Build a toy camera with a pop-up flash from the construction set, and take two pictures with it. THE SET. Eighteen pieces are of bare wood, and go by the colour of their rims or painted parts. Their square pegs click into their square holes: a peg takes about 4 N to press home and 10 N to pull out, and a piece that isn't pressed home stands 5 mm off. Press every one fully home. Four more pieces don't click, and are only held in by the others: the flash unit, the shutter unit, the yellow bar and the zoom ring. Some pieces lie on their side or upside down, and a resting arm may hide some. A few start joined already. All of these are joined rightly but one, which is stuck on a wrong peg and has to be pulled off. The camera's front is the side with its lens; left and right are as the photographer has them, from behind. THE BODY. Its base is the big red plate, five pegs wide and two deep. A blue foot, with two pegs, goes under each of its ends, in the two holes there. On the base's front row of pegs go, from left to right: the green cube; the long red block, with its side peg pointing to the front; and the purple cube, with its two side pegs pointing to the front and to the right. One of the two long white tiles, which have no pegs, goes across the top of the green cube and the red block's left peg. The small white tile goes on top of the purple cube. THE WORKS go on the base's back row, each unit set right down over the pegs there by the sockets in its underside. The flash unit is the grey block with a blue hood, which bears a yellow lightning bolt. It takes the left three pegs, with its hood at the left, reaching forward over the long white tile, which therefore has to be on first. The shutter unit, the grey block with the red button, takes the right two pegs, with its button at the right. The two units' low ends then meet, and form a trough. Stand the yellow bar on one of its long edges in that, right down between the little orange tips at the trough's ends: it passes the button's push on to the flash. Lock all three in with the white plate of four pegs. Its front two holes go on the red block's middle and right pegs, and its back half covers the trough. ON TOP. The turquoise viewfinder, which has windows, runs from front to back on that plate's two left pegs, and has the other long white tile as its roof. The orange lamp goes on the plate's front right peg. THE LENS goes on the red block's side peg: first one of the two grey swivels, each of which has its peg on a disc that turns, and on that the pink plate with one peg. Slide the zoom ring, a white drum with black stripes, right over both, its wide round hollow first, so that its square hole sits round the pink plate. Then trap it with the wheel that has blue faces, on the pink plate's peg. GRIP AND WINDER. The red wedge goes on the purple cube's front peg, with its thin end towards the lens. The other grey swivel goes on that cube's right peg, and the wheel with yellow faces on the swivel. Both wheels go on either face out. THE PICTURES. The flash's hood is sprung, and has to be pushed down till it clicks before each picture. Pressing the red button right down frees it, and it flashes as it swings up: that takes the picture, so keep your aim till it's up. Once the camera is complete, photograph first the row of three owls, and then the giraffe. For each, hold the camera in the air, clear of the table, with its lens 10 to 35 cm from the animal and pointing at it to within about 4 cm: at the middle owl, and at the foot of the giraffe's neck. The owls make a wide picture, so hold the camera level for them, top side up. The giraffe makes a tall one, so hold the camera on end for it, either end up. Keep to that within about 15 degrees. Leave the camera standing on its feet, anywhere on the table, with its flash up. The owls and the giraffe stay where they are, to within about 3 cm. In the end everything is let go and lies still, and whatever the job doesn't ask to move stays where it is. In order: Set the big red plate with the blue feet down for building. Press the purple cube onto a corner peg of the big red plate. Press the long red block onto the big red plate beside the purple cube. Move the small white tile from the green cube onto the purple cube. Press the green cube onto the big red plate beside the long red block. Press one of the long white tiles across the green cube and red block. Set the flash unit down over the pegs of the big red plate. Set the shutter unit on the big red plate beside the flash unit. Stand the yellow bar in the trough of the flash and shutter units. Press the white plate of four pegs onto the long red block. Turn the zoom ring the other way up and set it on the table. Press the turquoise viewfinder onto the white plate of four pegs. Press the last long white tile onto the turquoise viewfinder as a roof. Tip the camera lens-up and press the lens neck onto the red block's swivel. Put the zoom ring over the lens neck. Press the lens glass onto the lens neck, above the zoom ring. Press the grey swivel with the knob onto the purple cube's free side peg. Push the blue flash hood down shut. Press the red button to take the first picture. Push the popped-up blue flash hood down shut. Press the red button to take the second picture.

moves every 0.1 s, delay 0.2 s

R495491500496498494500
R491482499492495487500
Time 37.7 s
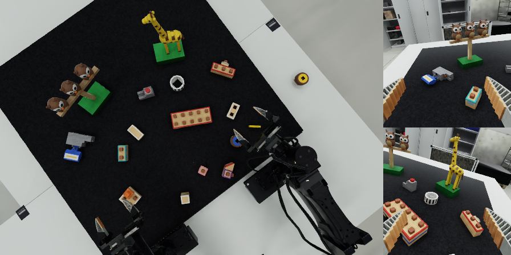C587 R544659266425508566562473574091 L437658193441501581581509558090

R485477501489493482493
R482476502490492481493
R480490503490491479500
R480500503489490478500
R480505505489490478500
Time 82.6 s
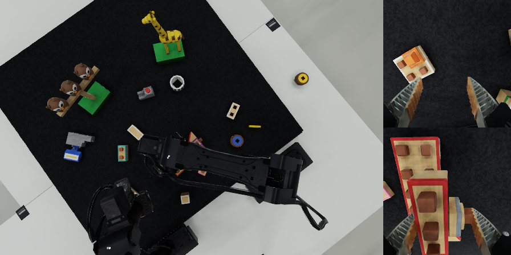C587 R488683241500600497433502574059 L452678198491598515593503537051

R503510498500500497490
R503509498500500497490
R503508498
R501505499
hold
hold
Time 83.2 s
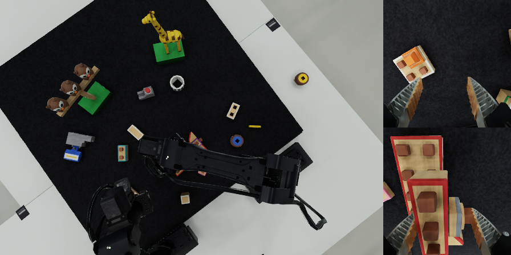C587 R489686240502600497432503574059 L452678198491598515593503537051

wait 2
R501502497
R501504495
R501506492
R501504494
R498503498
R497503501
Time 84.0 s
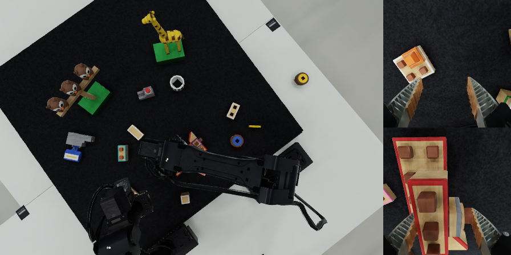C587 R489687238503600497432504574058 L452678198491598515593503537051

R499506502
R500508502
R501506502
R499503502
R498500503
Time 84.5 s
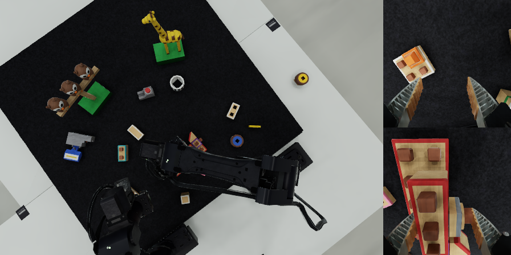C587 R490690238503600498433504574058 L452678198491598515593503537051

R499500503
R500499502
R500499502
hold
hold
R500500502
R500499502
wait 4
R501502501
R501504500500500499490
R502505500
R501506500500500498490
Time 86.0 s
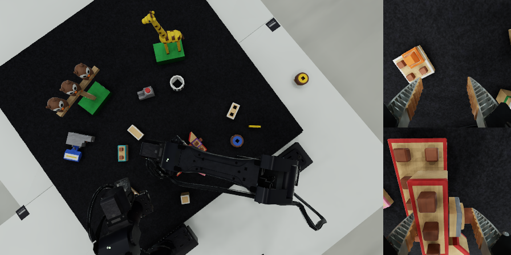C587 R489690238503600498433503574058 L452678198491598515593503537051

R501505500
R501505500
R500503500500500501490
R500503500500500502490
R500502500
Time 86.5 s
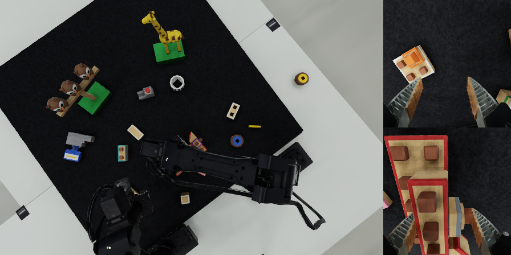C587 R490692238504600498433504574058 L452678198491598515593503537051

hold
hold
hold
hold
hold
hold
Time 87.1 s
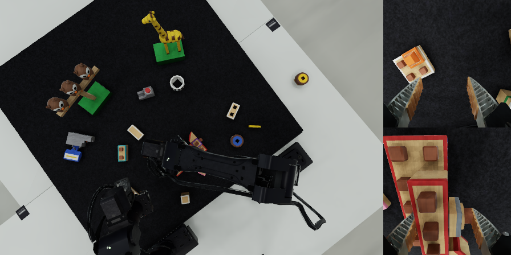C587 R490692239503600498433504574058 L452678198491598515593503537051

hold
R505510500500500497490
R511520500500500494490
R516527500500500492490
R520533500500500489490
R520533499500500488490
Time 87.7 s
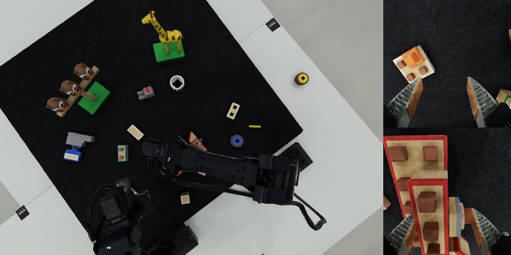C587 R490693238502600498433503574058 L452678198491598515593503537051

R519530499500500488490
R519528499500500488490
R511515499500500493490
R503501499500500498490
R503502499
R503503499
R503503500
R503502500
R503503500
R503503500
R503503500
R503502500
R503502499
R503502500
R503502500
R503502500
R503502500
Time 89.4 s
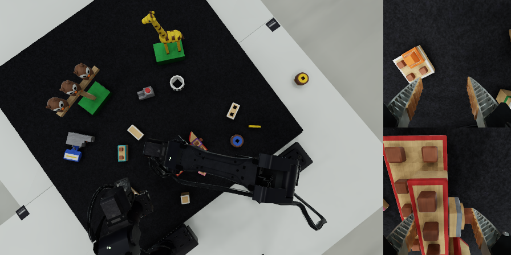C587 R490694239501600498433503574058 L452678198491598515593503537051

R503502500
R503502500
R502500500500500500490 L487497507500496501500
R501499500499500501490 L475493515500493501500
R500497501499500502490 L466490520500490501500
R500498500 L462496519501490501500
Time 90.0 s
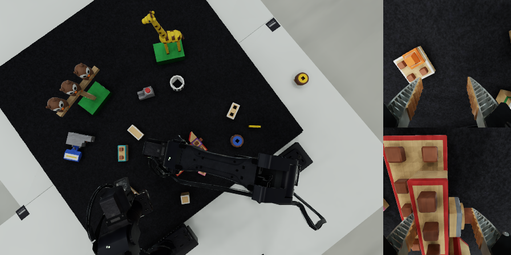C587 R490694239502600497433503574058 L451677199491599514592503538051

L461502516501490500500
R500499500 L460508514500490500500
R500499500499500502514 L472506511501494501500
R500499500499500502511 L485502508502497501500
R500499500499500502509 L495499503
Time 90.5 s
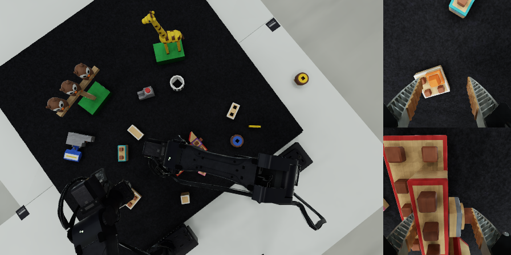C587 R490694239502600497433503574059 L436677206490599512585503552051

R496496500500500504500 L497498502
R493494500500500505500 L497499501
R493494500500500505500 L497498501
R493494500500499504500 L497499501
R493494500500499504500 L498499501
